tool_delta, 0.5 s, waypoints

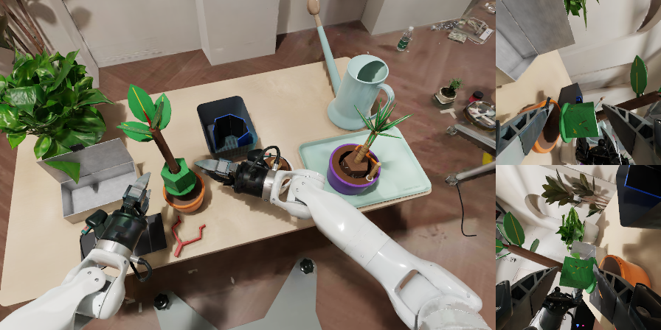R -107 660 357, -95 5 30, 10 98 18, 56. L -236 659 313, 22 14 96, 24 -97 9, 78. Camera 817, 0 87 49, 100 0 0

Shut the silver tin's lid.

R521482479490500459444 L553509516523496537455
